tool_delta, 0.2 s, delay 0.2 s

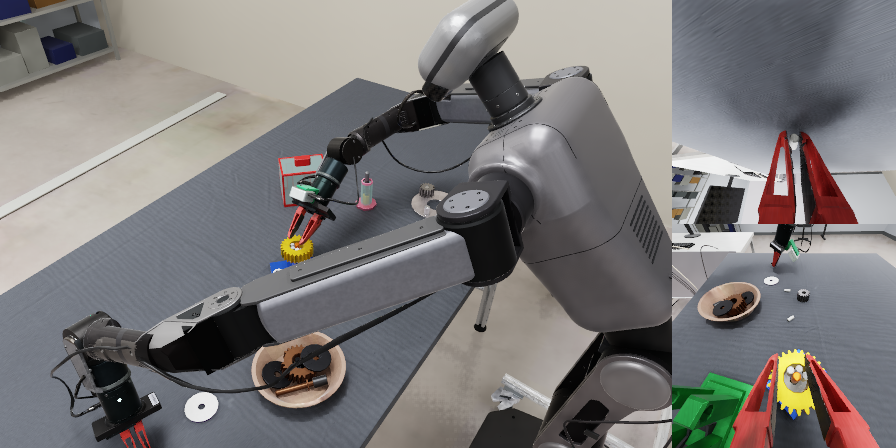R -86 781 933, -48 54 -69, -82 0 57, 29. L -335 885 473, 24 91 -34, 83 -1 56, 9. Camera 906, 0 63 78, 100 0 0

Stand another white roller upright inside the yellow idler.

R500500500500500500501 L491495491500499498491
